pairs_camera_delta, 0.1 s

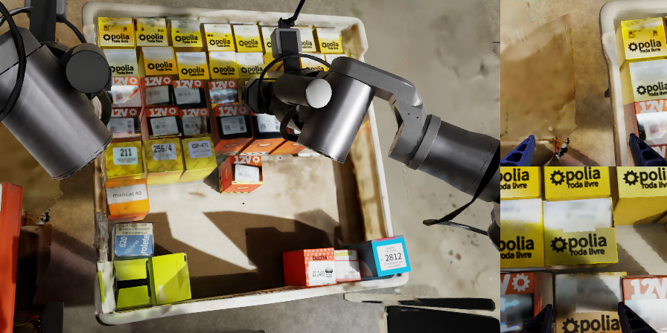R 19 -134 855, -34 -28 90, 94 -8 33, 48. L -265 -138 661, -29 -34 89, 95 0 31, 70. Camera 845, 31 -24 -92

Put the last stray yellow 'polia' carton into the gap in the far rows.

R: position x=-1 y=+3 z=+4 rotation rx=-0.2 ry=+0.1 rz=-0.2 grip=-1 | L: position x=+0 y=+0 z=+0 rotation rx=+0.0 ry=+0.0 rz=-0.1 grip=-1
